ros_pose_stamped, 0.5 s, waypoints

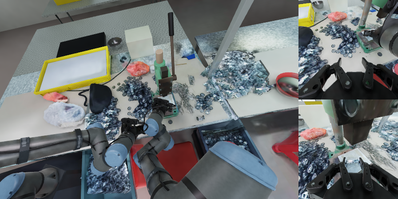R 650 -135 71, 82 -7 -57, -9 -100 0, 49. L 449 -7 117, 67 5 -74, 8 -100 0, 72. Camera 265 -210 822, 44 21 -87, 24 -96 -12
right_pose: {position: {x: 0.6504, y: -0.1354, z: 0.0715}, orientation: {x: 0.886, y: -0.039, z: 0.462, w: 0.019}}
right_gripper: {position: 0.0490}
left_pose: {position: {x: 0.4494, y: -0.0075, z: 0.1173}, orientation: {x: -0.933, y: -0.039, z: -0.357, w: 0.014}}
left_gripper: {position: 0.0718}

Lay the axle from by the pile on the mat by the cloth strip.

right_pose: {position: {x: 0.6374, y: -0.1460, z: 0.1029}, orientation: {x: 0.885, y: -0.039, z: 0.463, w: 0.018}}
right_gripper: {position: 0.0094}
left_pose: {position: {x: 0.4494, y: -0.0075, z: 0.1173}, orientation: {x: -0.933, y: -0.039, z: -0.358, w: 0.015}}
left_gripper: {position: 0.0722}
